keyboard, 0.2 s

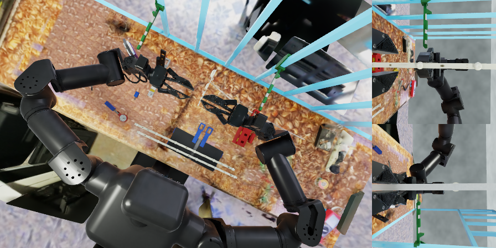R 73 682 77, -89 3 45, 45 0 89, 11. L 15 727 112, 90 2 -44, -44 -1 -90, 29. Camera 996, 0 100 -2, 100 0 0

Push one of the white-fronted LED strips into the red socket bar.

R> w1 j1 x11 L> d1 s1
